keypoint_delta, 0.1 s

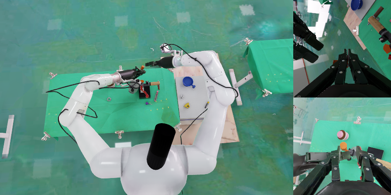R 18 959 536, -65 70 31, 76 59 27, 36. L -18 1016 512, 67 59 46, -40 80 -44, 3. Camera 1415, 0 95 30, 100 0 0

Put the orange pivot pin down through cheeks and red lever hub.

R500500500497497499504502501 L508495501503495501500502496
